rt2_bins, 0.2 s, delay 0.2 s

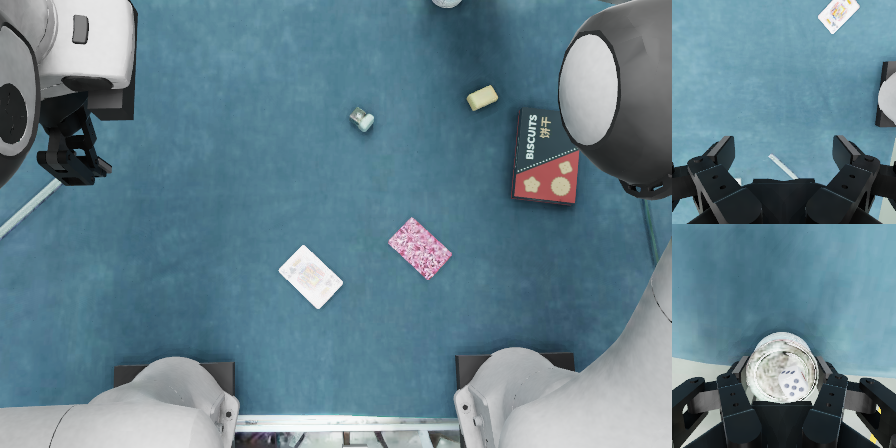R 655 -183 26, 0 0 -100, -7 100 0, 55. L 323 252 315, -2 -1 -100, -100 0 2, 85. Camera 129 32 868, 16 -2 -99, -2 -100 2

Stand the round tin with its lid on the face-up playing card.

0 130 128 127 128 127 128 209 128 128 128 128 128 128 0
